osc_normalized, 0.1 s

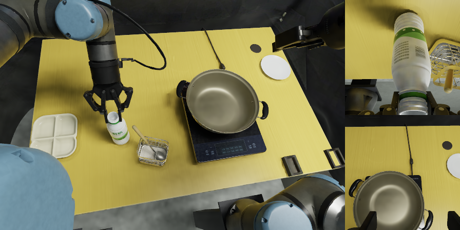R 381 -363 419, 47 -1 -88, -1 -100 1, 88. L 363 85 179, -64 0 -76, 0 -100 0, 35. Camera 85 2 762, 41 -15 -90, -17 -98 9

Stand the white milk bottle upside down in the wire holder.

[0.000, 0.000, 0.000, 0.000, 0.000, 0.000, -1.00, -0.001, 0.000, 0.058, -0.002, -0.008, -0.009, 1.00]
